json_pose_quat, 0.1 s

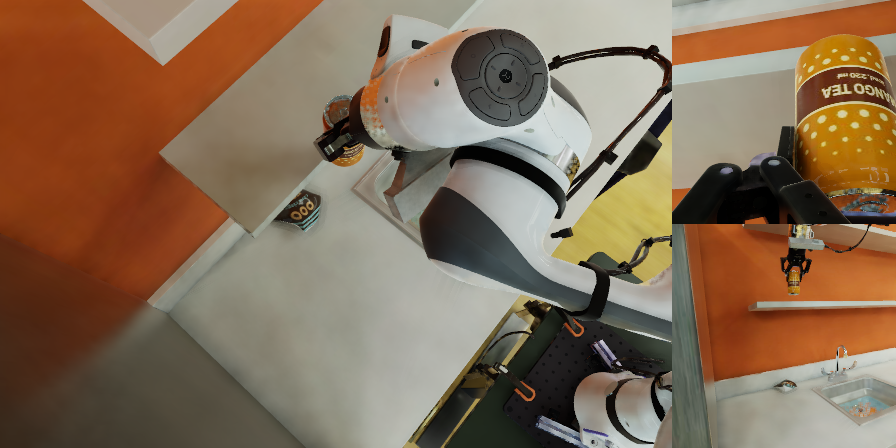R 664 101 610, 47 -6 -88, 16 99 2, 58. Camera 450 356 1224, 21 -23 -95, -75 -66 0
{"arm": {"position": [0.664, 0.101, 0.610], "rotation": [0.244, 0.078, 0.966, -0.011], "gripper": 0.058}}

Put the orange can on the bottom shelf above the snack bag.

{"arm": {"position": [0.702, 0.101, 0.612], "rotation": [0.238, 0.084, 0.967, -0.024], "gripper": 0.018}}
